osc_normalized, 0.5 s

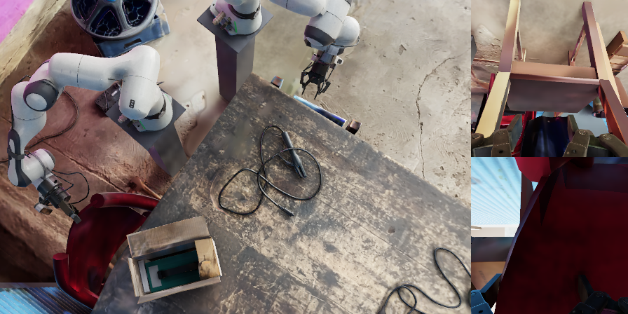R 63 -783 -70, 100 -8 -5, -5 0 -100, 88. L 372 311 -286, 24 -74 -62, 95 31 0, 57. Camera 671 -555 2015, -15 18 -97, 75 66 0

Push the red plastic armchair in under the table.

[0.025, -0.017, -0.018, 0.003, -0.063, -0.013, -1.00, 0.000, 0.000, 0.000, 0.000, 0.000, 0.000, -0.29]
